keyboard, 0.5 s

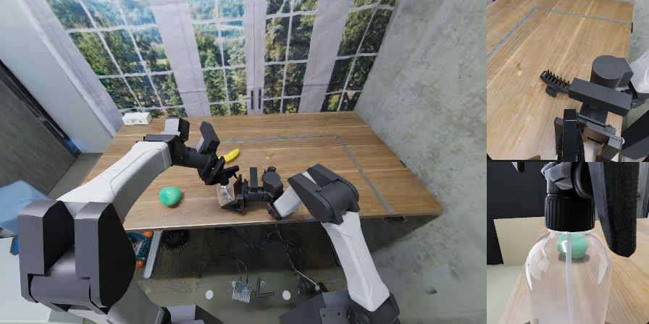R -74 615 382, -100 2 1, 1 3 100, 59. L -74 464 392, 77 55 31, 38 -1 -93, 60. Camera 637, 0 72 69, 100 0 0

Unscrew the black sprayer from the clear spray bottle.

R> s1 x41 L> x2
